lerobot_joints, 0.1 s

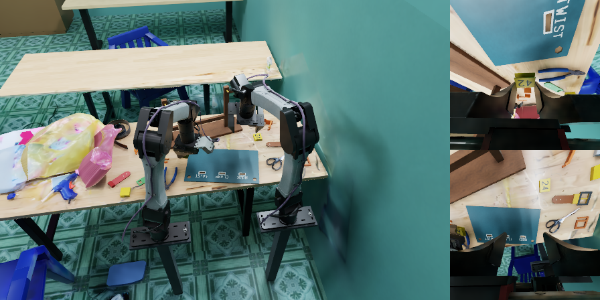R joints 19 93 81 -53 11 25, 344 -132 161, 44 -6 -89, -14 -99 -1, 87. L joints -21 108 79 -59 1 91, 339 132 69, 2 -3 -100, -92 38 -3, 40. Camera -539 74 974, 69 -10 -72, -14 -99 0
{"right_j1.pos": 19.1, "right_j2.pos": 93.5, "right_j3.pos": 80.7, "right_j4.pos": -53.2, "right_j5.pos": 11.5, "right_j6.pos": 24.5, "right_grip.pos": 100, "left_j1.pos": -21.3, "left_j2.pos": 107.9, "left_j3.pos": 78.7, "left_j4.pos": -59.4, "left_j5.pos": 0.9, "left_j6.pos": 91.0, "left_grip.pos": 46}

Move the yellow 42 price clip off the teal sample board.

{"right_j1.pos": 25.5, "right_j2.pos": 99.9, "right_j3.pos": 76.9, "right_j4.pos": -41.2, "right_j5.pos": 16.1, "right_j6.pos": 33.7, "right_grip.pos": 100, "left_j1.pos": -9.7, "left_j2.pos": 103.6, "left_j3.pos": 80.7, "left_j4.pos": -66.8, "left_j5.pos": -0.2, "left_j6.pos": 95.0, "left_grip.pos": 31}
